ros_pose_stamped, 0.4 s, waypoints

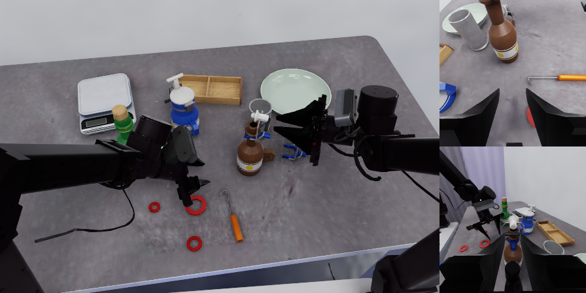R 331 -156 183, 36 93 -13, 93 -36 0, 29. L 309 15 57, 24 -67 -70, -97 -19 -14, 46. Camera -117 14 717, 60 -6 -80, -10 -100 0
right_pose: {position: {x: 0.3309, y: -0.1555, z: 0.1834}, orientation: {x: -0.618, y: -0.425, z: -0.545, w: 0.374}}
right_gripper: {position: 0.0288}
left_pose: {position: {x: 0.3087, y: 0.0146, z: 0.0572}, orientation: {x: 0.695, y: -0.607, z: 0.336, w: 0.189}}
left_gripper: {position: 0.0456}

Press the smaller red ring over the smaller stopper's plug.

right_pose: {position: {x: 0.3338, y: -0.1546, z: 0.1908}, orientation: {x: -0.569, y: -0.390, z: -0.600, w: 0.406}}
right_gripper: {position: 0.0298}
left_pose: {position: {x: 0.2863, y: 0.0695, z: 0.0542}, orientation: {x: 0.673, y: -0.723, z: 0.151, w: 0.045}}
left_gripper: {position: 0.0449}
